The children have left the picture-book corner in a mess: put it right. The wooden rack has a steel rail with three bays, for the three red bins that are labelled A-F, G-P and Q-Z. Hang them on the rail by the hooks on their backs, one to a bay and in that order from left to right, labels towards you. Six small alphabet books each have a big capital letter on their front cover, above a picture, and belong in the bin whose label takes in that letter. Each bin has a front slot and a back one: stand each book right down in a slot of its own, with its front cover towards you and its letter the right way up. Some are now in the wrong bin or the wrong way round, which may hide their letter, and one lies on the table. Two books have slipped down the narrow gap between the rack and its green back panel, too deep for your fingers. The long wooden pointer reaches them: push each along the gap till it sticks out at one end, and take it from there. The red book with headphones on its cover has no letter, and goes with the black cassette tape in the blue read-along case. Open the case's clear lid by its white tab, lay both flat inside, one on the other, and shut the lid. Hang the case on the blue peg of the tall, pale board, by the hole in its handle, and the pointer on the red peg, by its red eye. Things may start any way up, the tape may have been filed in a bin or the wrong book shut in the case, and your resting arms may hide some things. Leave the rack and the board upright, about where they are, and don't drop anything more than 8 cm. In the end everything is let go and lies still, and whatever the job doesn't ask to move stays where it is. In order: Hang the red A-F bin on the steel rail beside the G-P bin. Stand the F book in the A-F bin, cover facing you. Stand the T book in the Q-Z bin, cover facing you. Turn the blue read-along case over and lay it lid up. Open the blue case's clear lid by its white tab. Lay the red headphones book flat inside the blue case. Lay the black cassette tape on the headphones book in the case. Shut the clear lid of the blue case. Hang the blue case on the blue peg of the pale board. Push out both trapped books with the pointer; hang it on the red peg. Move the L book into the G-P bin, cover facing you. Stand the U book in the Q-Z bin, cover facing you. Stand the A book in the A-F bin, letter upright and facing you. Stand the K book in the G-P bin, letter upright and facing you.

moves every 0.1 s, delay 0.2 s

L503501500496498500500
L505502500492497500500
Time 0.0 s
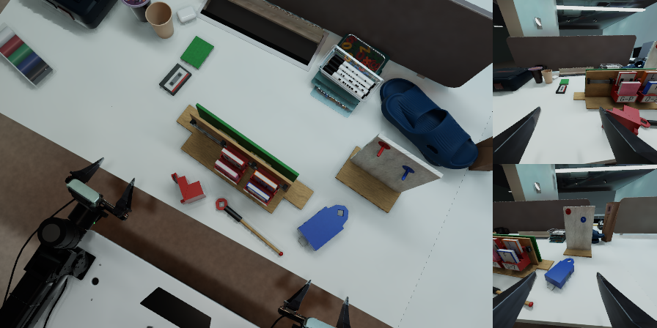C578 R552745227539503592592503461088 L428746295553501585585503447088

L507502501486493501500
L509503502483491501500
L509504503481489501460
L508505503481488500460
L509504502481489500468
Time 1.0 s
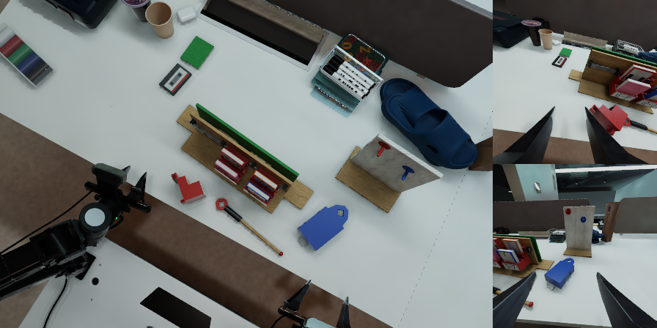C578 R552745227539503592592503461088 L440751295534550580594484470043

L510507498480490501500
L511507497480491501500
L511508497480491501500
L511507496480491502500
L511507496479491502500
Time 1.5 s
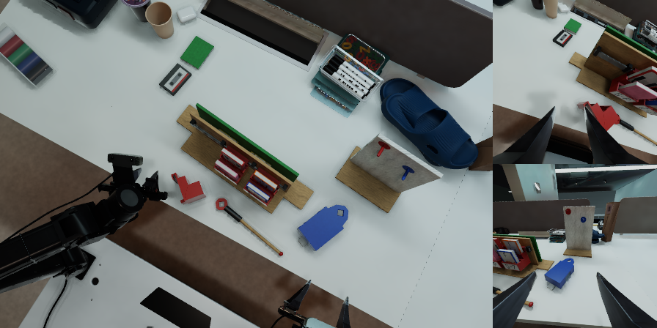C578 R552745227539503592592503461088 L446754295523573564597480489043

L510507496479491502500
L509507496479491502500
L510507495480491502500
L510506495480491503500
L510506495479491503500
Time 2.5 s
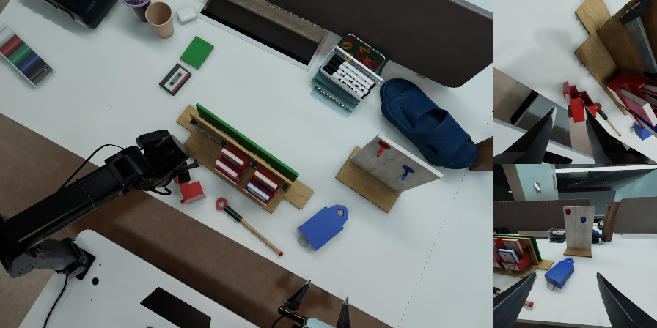C578 R552745227539503592592503461088 L459759294509599513596488525043

L505503496487495502500
L501502495491496502500
L501501495492496502500
L502500496490496502500
L502501496491497502500
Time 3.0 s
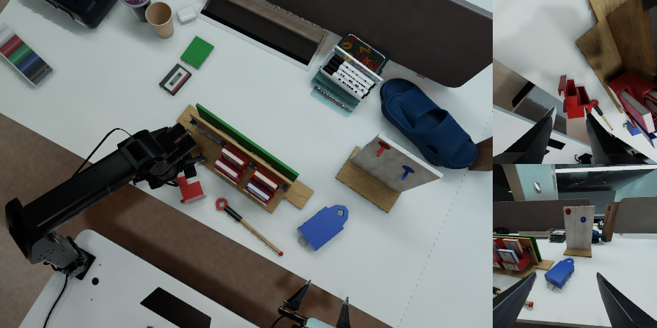C578 R552745227539503592592503461088 L462760293508600499594493532043

L500501496492497503500
L500500495493498502500
L498500496495498502500
L497499496497499502500
L496499497
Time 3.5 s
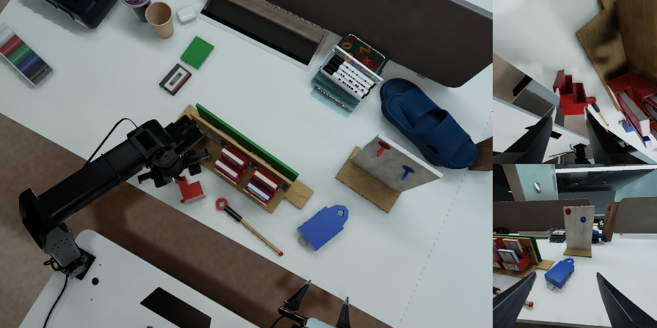C578 R552745227539503592592503461088 L464761293508599489593497537043

L497499497
L497499497
L497499497
L497499497
L497499497
L498499498
L498500499
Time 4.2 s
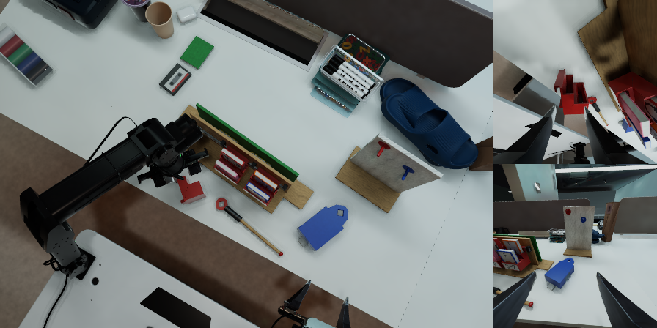C578 R552745227539503592592503461088 L464761293507599488593498537043

hold
hold
L500511498
L500521497
L501525498
L502523499
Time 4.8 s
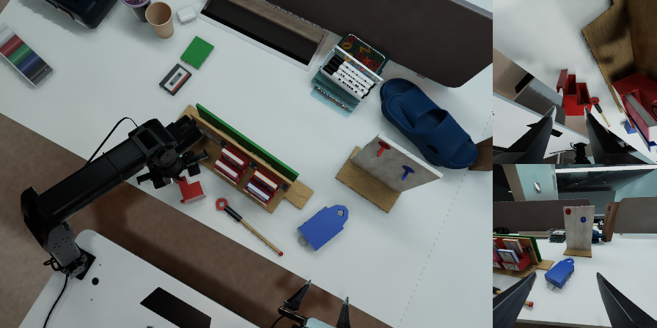C578 R552745227539503592592503461088 L463764291505599486593501537043

L503517500
L503513500
L502507500501500500467
L501503500501500500467
L500500500501500500479
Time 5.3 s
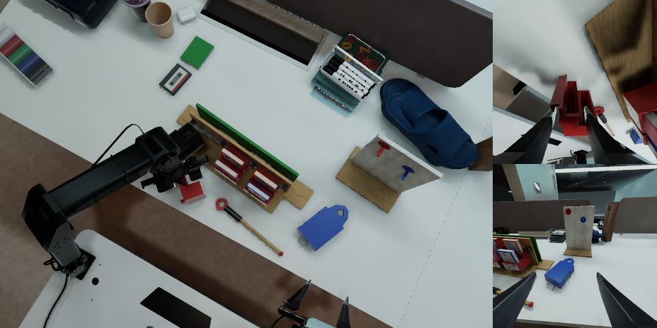C578 R552745227539503592592503461088 L463772291505599487593500537031

L500500501501500500488
L500501501501500500487
L500500501501500500487
L500500501
hold
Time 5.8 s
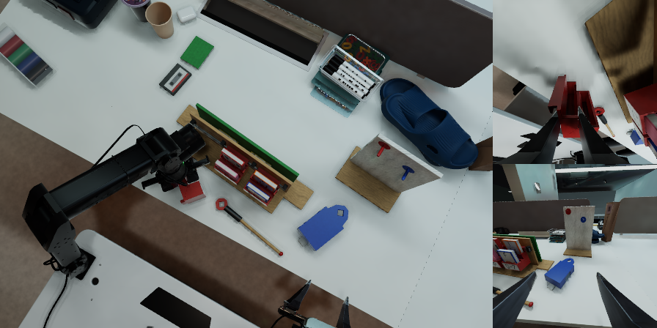C578 R552745227539503592592503461088 L463772291506599487593500537023

L500491500
L500481500
L500478500
L499479499
L498488499
L499493499
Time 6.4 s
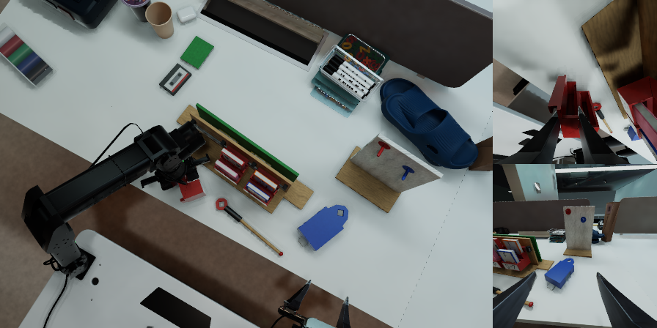C578 R552745227539503592592503461088 L463767291505599488593500537023

L499496499
L500496500
L500496500
L500496500
L500496500
L500496500
L500497500
L500498500
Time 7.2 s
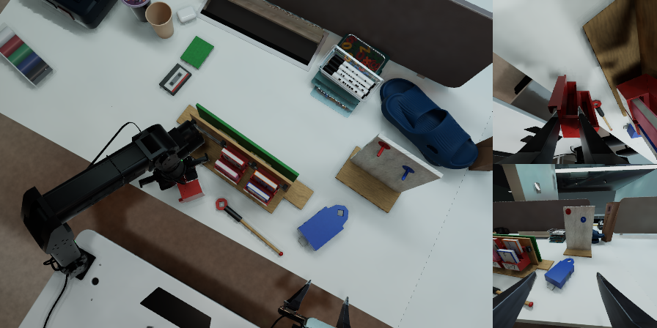C578 R552745227539503592592503461088 L463765291505599488593500537023

L501498500
L500498500
L500498500
L500498500
L501498500
L500498500
L500498500
L500498500
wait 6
L502498499502503498490
L503497497505506496490
L505494493508511492490
L508493491510514490490
L509491490511516489490
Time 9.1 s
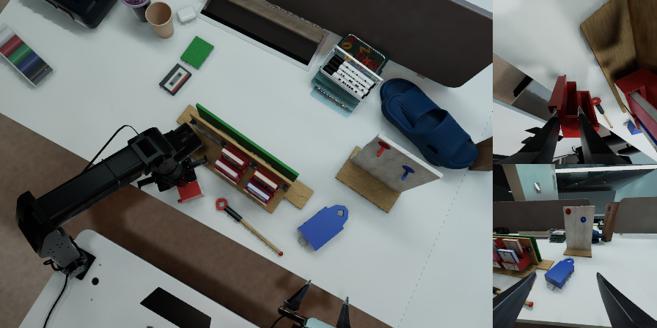C578 R552745227539503592592503461088 L463764289509599492595494532023

L510491491512516488490
L510491492513516488490
L511490493513516488490
L513490494513516488490
L513489494513516488490
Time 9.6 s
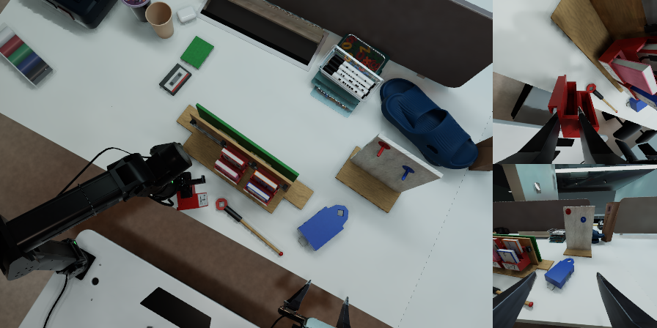C578 R552745227539503592592503461088 L466759283526596505596474506023

R491499506498497502500 L514489495513516487490
R482499512496494504500 L515488496513516487490
R474495516496493506500 L515489498512515488490
R472493518496494507500 L515489498511514489490
R475492517496495506500 L514490499509512490490
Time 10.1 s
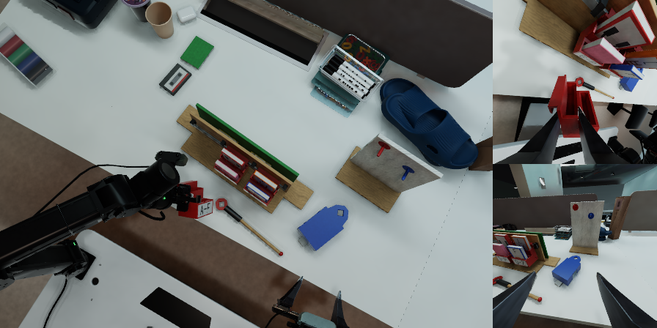C578 R545746231531510595595505469088 L470754280544589513589459478023

R475492517496495506500 L514490499509512490490
R473492519496494507500 L515490499509512490490
R472493519497493507500 L515490499509511490490
R472492520497493507500 L515489500509511490490
R470492520496493508500 L515489500510512490490
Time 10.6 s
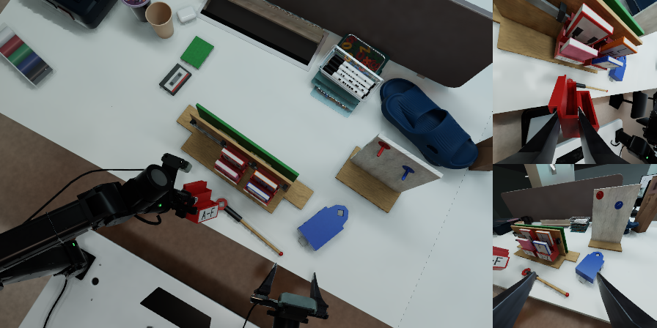C578 R530744240516522596597512481088 L473751279556581515578453459023

R470492520496493508500 L515488501510512489490
R470493520496493507500 L516488501510512489490
R469493520496492507500 L516487502510512489490
R468492520496491507500 L516487502509511489490
R468492520496491508500 L516486502510512489490
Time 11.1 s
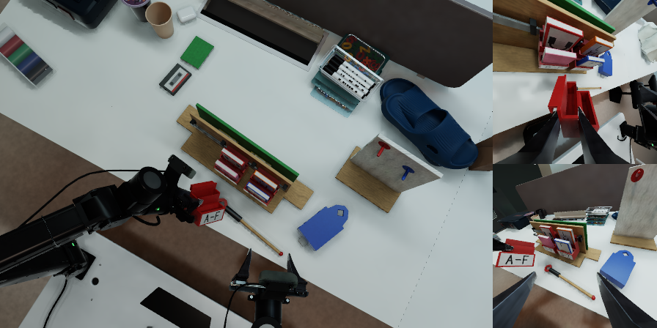C578 R515743249501532595598520492088 L478748278568572514564451441023

R468493519496491507500 L516486502510512489490
R471495517496492506500 L515487502509511489490
R481496511497495504500 L512489502507508491490
R485497508498496504500 L512489502507508492490
R486497508498496504500 L513488503507508491490
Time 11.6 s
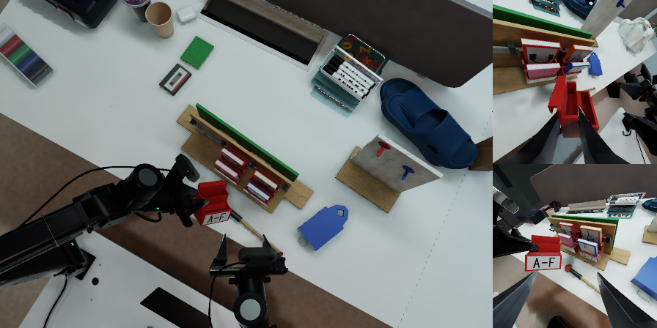C578 R502741257486538592596529503088 L481745278577563510549452428023

R485497508498496503500 L513489502507508491490
R487496507498496503500 L512491502507508492490
R490498505498497502500 L510492502506506493490
R492498504498498502500 L510491501506507493490
R493498504499498502500 L511490501506507493490
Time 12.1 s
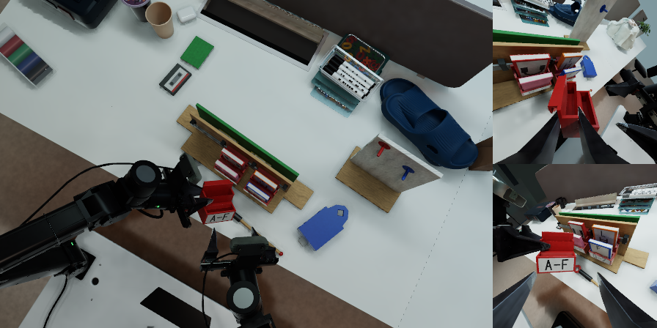C578 R497740261479540589594534507088 L484743278582556507539454420023

R492498504499498502500 L511490501506508492490
R494498503 L510491502506507493490
R496496502 L509491501506506493490
R498497501 L508492500505506493490
R499498501 L507492500504504494490
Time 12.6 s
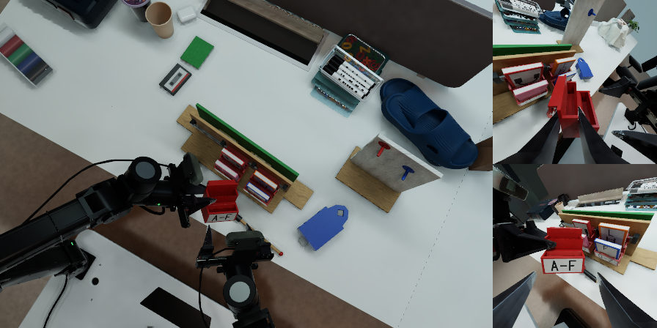C578 R494740262477541588593535508088 L486741279586552504530457415023

L506493500503503495490
R500498501 L505494501502502496490
R499497500 L505494501502502497490
R500497500 L505494501502502497490
R500497500 L505495501502501497490
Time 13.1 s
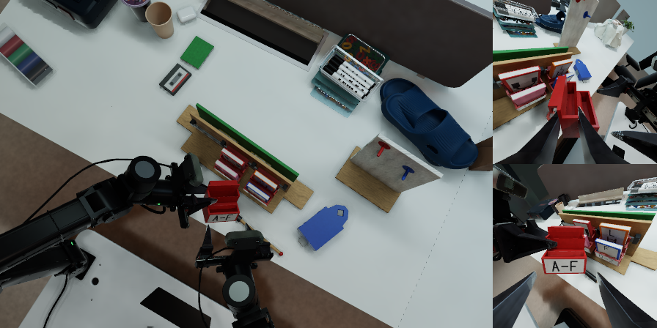C578 R494741262476541588593535508088 L487740279587550502526458413023

R500497501 L505494501502501497490
R500497500 L505494502502501497490
R500497500 L505495502502501497490
R500498500 L505495501502501497490
R500498500 L505494502502501497490
R500498500 L505494502502501497490
R500498500 L505494502502501497490
R500498501 L505494502502501497490
R500498500 L505494502502501497490
R500498500 L504495501502501497490
L503496500501501497490
L501498499
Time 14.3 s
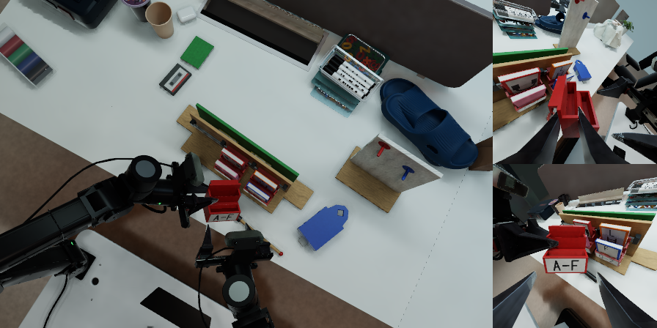C578 R494740262476541588593536508088 L488740279587549502526458413023

hold
hold
hold
hold
hold
hold
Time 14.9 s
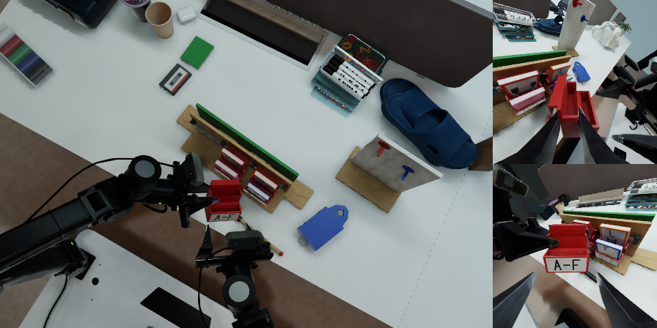C578 R494740262476541588593536508088 L488739279588547502524458412023

hold
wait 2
R497504509
R495508518
R494510523
R494507522501499501500
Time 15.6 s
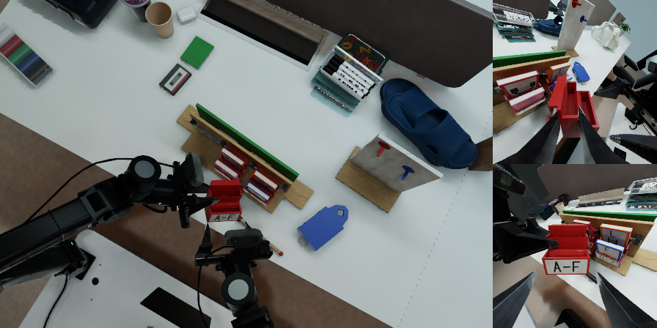C578 R493742265477542588593535508088 L488739279588547502524458412023

R495504517
R496503513
R497501507501499500475
R499499503501499500475
R500499502501499500485
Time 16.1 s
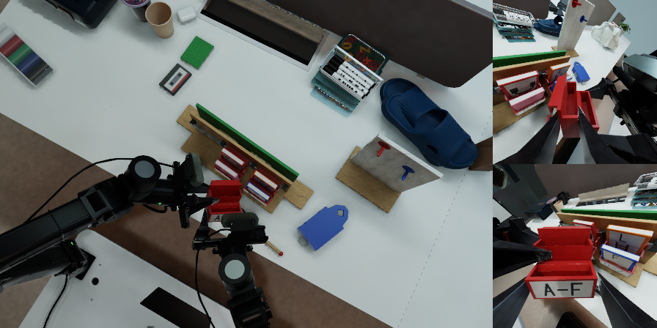C578 R491745271476542588593536508083 L488739279588547502524458412023

R500499502500500500487
R500499501501500500487
R500499501501500500487
hold
hold
